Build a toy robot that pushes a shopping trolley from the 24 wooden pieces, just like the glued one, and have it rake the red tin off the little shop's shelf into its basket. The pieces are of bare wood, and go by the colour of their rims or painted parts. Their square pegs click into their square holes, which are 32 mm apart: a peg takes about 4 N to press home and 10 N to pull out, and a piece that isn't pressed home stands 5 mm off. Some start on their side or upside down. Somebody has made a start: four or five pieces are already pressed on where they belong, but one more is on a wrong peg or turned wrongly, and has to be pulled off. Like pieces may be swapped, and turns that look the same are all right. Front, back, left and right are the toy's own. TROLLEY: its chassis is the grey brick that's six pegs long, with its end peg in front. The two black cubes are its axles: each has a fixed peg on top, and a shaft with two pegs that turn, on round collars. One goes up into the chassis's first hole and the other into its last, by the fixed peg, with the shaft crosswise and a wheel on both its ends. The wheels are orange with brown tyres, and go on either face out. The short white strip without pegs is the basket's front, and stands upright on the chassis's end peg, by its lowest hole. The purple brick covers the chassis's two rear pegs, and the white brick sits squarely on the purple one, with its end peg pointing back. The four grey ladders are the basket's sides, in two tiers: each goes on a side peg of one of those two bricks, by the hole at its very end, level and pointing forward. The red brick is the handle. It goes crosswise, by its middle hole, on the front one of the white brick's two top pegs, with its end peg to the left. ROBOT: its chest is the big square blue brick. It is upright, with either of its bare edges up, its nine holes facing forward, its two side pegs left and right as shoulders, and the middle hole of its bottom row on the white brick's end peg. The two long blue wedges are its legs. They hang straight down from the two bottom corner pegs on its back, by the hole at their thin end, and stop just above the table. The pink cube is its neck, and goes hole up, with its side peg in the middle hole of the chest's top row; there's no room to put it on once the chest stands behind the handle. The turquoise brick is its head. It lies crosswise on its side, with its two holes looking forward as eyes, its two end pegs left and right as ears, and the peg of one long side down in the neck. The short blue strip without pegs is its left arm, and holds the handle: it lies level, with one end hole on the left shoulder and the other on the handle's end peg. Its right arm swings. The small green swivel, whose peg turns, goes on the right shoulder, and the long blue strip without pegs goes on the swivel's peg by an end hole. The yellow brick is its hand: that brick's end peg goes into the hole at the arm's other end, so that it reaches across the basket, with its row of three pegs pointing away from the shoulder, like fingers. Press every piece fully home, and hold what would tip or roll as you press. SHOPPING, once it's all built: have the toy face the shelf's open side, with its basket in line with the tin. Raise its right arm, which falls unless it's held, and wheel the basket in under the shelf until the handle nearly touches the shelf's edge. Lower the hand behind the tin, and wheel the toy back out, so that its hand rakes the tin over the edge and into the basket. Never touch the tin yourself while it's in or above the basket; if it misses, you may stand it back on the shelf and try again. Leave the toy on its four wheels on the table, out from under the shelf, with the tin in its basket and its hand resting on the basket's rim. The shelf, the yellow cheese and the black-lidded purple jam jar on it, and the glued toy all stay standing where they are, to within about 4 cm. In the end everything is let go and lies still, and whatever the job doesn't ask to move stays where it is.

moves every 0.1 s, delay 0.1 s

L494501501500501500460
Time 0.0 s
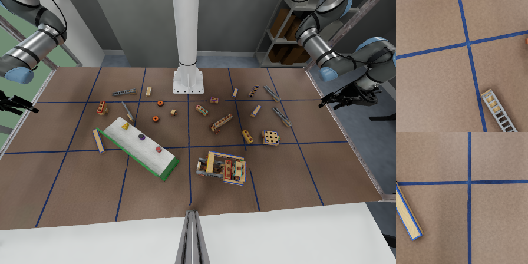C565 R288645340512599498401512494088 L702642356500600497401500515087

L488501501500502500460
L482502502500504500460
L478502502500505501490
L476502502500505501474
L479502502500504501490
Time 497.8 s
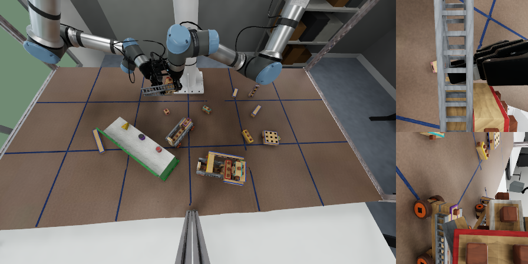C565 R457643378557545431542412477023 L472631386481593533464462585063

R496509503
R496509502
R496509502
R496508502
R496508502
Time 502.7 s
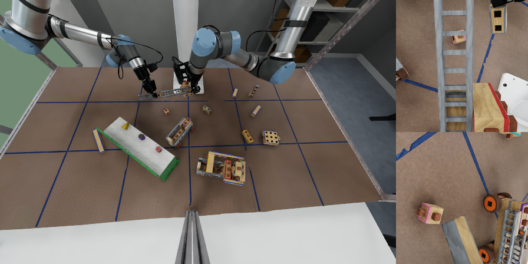C565 R438659385540572443567435465023 L497634383483594528463468587063

R490504503504500507490 L521502496498500499490
R490504503504500507490 L522502496498500498490
R490504503504500507490 L523502496497500498490
R489505503504500507490 L524502496497500498490
R489505503504500507490 L525502496497500498490
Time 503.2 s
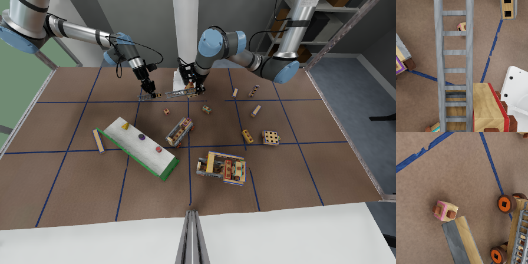C565 R435661386534577447572442462023 L504635382485595526463470588063

R489505503504500508490 L525502496497500499490
R489505503505499508490 L526502496
R491504502504499507490 L521502497
R491503502504499506490 L521502496498500499490
R492503503504500506490 L521502496497500499490
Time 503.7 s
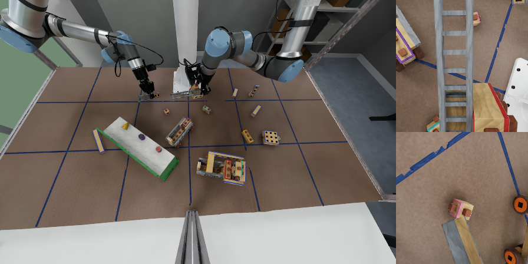C565 R432663387528582450577450460023 L511636382486596525463472588063

R491503503504500507490 L522502496497500498490
R491504503504500507490 L524502496497500498490
R490504503504500508490 L525502496497500498490
R490504503504500508490 L525502496497500498490
R490504503505499508490 L525502496497500499490
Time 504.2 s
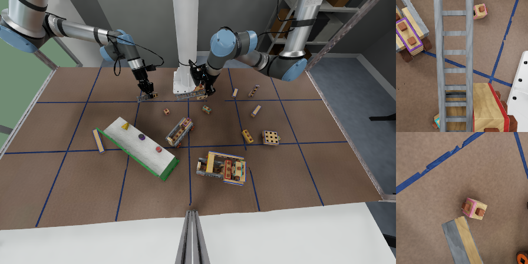C565 R429664388522586454580457459023 L517637381487597522462475589063

R492503502504499506490 L521502496
R492503502504499506490 L521502496497500499490
R492503503504500506490 L521501496
R492503503504500507490 L522501496497500499490
R491503503504500508490 L524502496497501499490
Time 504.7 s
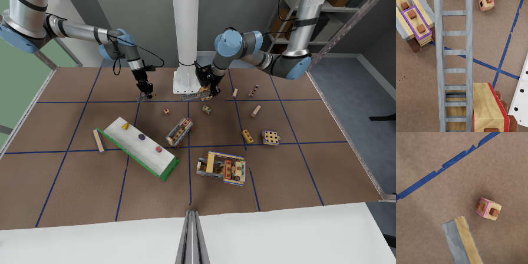C565 R426666389516589458584465458023 L524638380488597520462477589063

R491503503504500508490 L524502496497501498490
R491504503504499508490 L525502496497501498490
R490504503505499508490 L525502496497500498490
R492503502504500506490 L521502496
R492503502504500506490 L521502496
